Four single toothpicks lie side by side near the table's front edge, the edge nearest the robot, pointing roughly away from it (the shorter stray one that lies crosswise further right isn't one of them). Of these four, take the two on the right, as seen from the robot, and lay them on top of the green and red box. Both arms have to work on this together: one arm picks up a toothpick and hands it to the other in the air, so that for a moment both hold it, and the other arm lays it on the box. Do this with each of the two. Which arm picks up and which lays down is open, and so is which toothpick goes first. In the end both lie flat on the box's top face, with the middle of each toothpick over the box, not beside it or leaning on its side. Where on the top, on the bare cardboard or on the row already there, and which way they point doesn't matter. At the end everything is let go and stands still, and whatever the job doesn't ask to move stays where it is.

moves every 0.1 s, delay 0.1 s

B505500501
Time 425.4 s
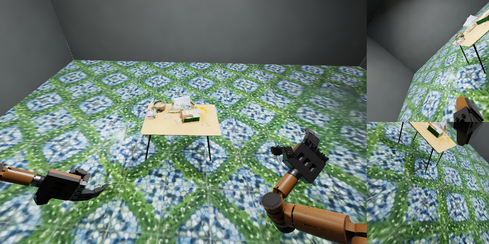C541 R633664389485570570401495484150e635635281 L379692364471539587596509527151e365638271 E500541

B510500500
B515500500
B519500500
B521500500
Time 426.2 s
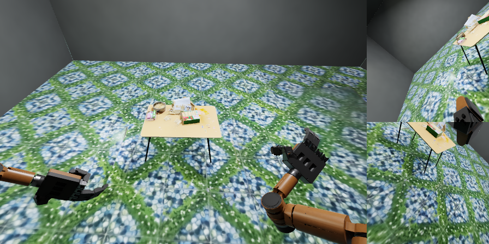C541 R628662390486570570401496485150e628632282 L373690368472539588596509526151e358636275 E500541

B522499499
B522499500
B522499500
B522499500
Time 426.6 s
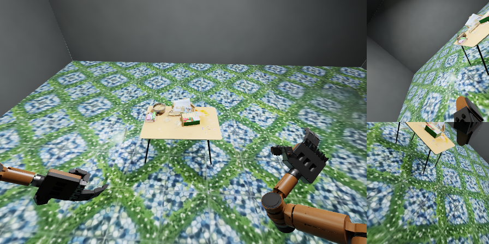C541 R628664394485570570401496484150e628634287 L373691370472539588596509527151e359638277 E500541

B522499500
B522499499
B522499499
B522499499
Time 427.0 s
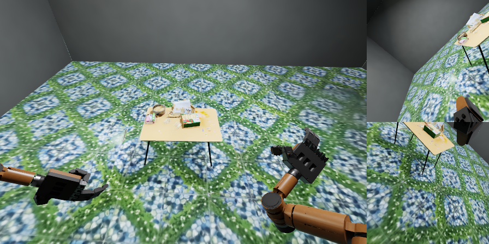C541 R626661393486570570401496484150e626631285 L371689370472539588596509527151e356635277 E500541

B522499500
B522499500
B522499500
B522499499
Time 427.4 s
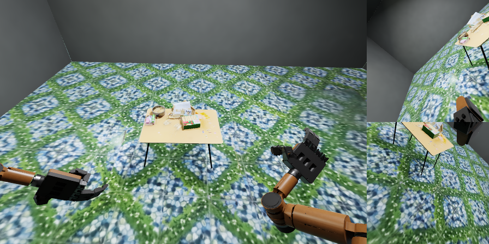C541 R629663391486570570401496485150e629633283 L374691369472539588596509526151e359637276 E500541

B522499499
B522499499
B522498500
B522498500
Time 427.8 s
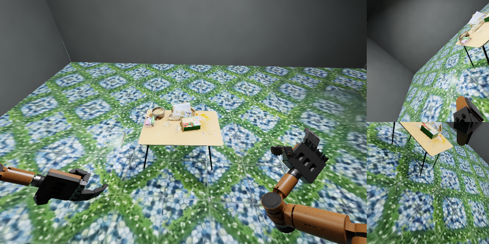C541 R631662391485570570401496484150e632633284 L376690367472539588596509527151e362636274 E500541

B522498500
B522498499
B522498499
B522498500
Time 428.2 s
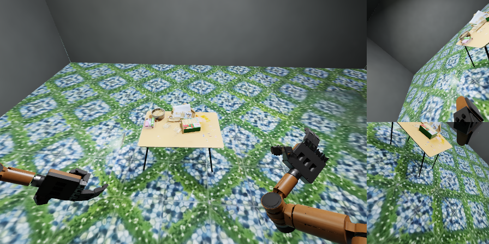C541 R628663392486570570401496484150e628633284 L373690370472539588596509526151e359637277 E500541

B522498500
B522498499
B522498499
B522498500
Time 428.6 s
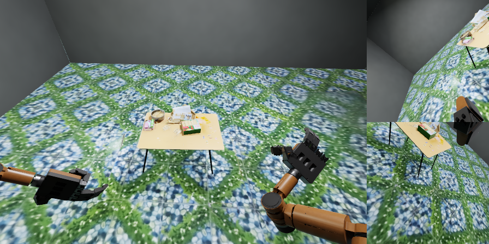C540 R628661391486570570401496484150e628631283 L373689368472539588596509527151e358635275 E500541

B522498500
B522498499
B522498499
B522498499
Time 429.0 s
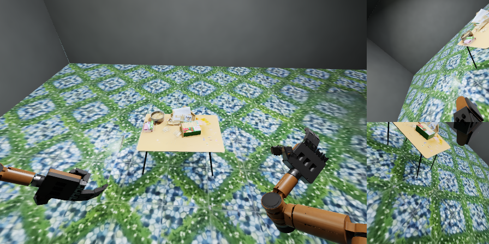C540 R628660391487570570401496486150e627630283 L373688372473539588596509525151e357634279 E500541

B522498499
B522499499
B522499500
B522499499
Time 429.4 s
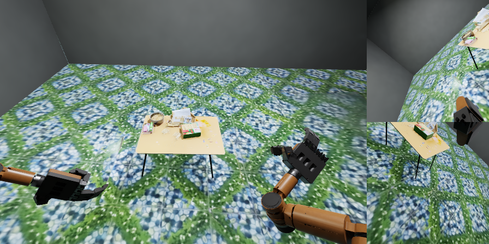C541 R627663391486570570401496484150e627634283 L372691368472539588596509527151e357637275 E500541

B522498499
B522498499
B522498500
B522498500
